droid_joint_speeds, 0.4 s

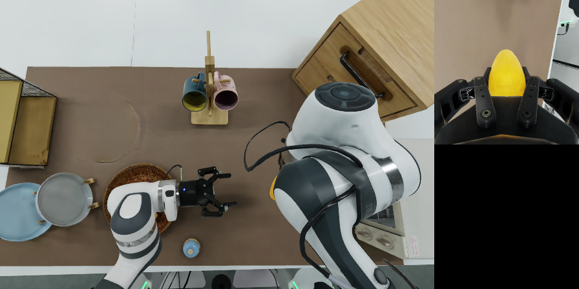R joints 22 10 -1 -96 5 81 108, 456 -187 222, -39 -9 -92, -92 -3 39, 49. L joints -35 3 5 -137 -109 115 117, 440 -42 190, 7 -99 -12, -90 -12 41, 87. Camera 486 14 758, 16 -1 -99, -1 -100 1

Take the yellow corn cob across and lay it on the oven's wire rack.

[0.11, 0.01, 0.00, -0.03, -0.39, -0.07, 0.16, 0.91, 0.14, -0.36, 0.08, -0.09, 0.52, 0.08, -0.40, 0.01]
